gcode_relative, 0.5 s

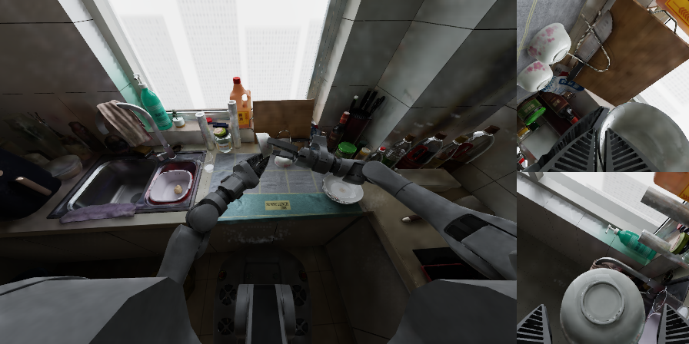R 512 -19 259, 30 95 10, 51 -7 -86, 118. L 495 -2 221, 82 -56 -9, 45 56 69, 8. Base. Head 0 50. Camera 50 25 650, 64 0 -77, 1 -100 0

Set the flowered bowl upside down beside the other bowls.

T1 G91 G1 X5.8 Y16.2 Z3.1 A0.3 B0.0 C-0.1 S76.7
T2 G91 G1 X0.2 Y0.6 Z-0.2 A0.0 B0.0 C0.0 S0.0
